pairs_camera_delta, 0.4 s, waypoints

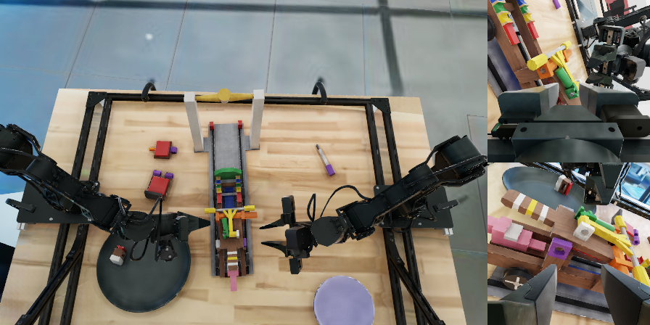R 55 184 923, -93 12 34, -11 -99 5, 33. L -100 151 915, 93 0 37, 37 -6 -93, 25. Camera 1037, 2 -40 -92

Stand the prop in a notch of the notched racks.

R: position x=-3 y=+6 z=+3 rotation rx=-7.5 ry=-1.9 rz=+1.3 grip=+1 | L: position x=-9 y=-6 z=+10 rotation rx=-23.4 ry=-1.1 rz=-14.4 grip=+5
